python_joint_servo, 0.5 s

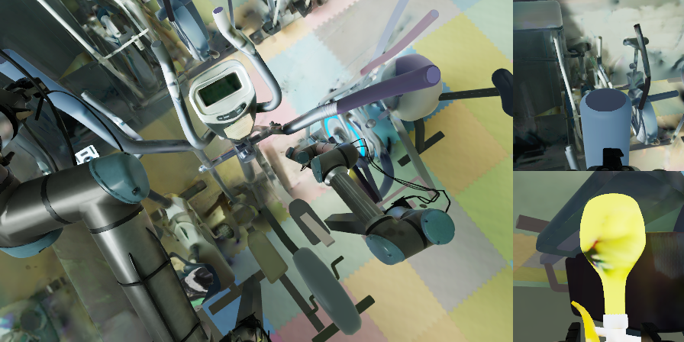R joints 79 34 35 -92 -131 -193, 337 -492 393, -80 -52 -29, 54 -84 4, 52. L joints 74 -61 34 -112 -86 -183, 829 298 1621, 75 -15 -64, -20 -98 1, 0. Camera 366 86 2074, 15 -11 -98, -58 -81 0
right.servo_j([1.382, 0.586, 0.616, -1.600, -2.295, -3.374])
right.gripper.move(0.052)
left.servo_j([1.285, -1.070, 0.592, -1.962, -1.506, -3.200])
left.gripper.move(0.000)

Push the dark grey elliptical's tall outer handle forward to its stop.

left.servo_j([1.287, -1.046, 0.561, -1.954, -1.507, -3.198])
